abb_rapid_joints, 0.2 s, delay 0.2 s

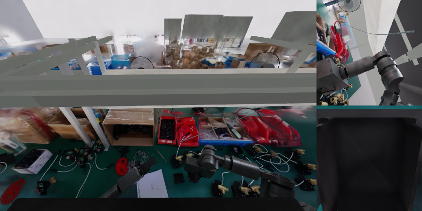R joints 131 -78 14 83 48 -82 81, 328 -226 67, -6 8 -99, 26 96 6, 51. L joints -66 -83 150 -108 -6 -9 -50, 303 24 307, 57 -81 16, -32 -4 95, 81. Torso joints 109. Base. Camera 71 -2 837, 78 0 -62, 0 -100 0
T_ROB_R: MoveAbsJ [131.1,-77.6,13.9,83.4,47.8,-82.2,81.5], vmax, fine, tool0;
T_ROB_R: g_MoveTo 51.2;
T_ROB_L: MoveAbsJ [-66.5,-83.4,150.1,-108.1,-5.6,-9.3,-50.3], vmax, fine, tool0;
T_ROB_L: g_MoveTo 81.2;
Set_torso [108.8];
Set_base [0.0,0.0,0.0];

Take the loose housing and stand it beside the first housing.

T_ROB_R: MoveAbsJ [132.3,-76.7,10.8,84.0,44.6,-83.3,82.5], vmax, fine, tool0;
T_ROB_R: g_MoveTo 40.0;
T_ROB_L: g_MoveTo 82.0;
Set_base [-0.2,0.0,0.0];
